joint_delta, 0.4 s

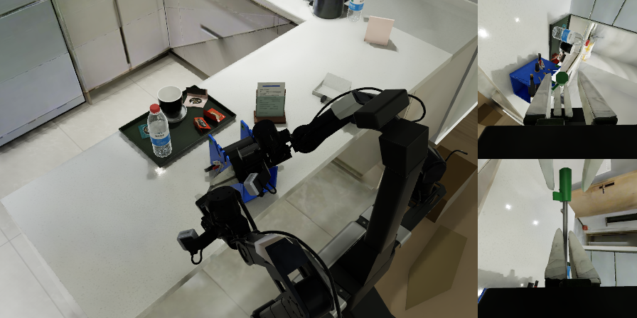R joints 58 133 -95 -16 4 -73, 329 208 231, 42 83 -37, 48 14 87, 6. L joints -13 69 -22 -23 0 -103, 291 271 246, 87 -20 -45, 48 15 86, 35. Camera -235 649 1148, 48 -45 -75, -69 -73 0

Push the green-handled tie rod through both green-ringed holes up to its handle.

R500500500500500500494 L504533506466497501501
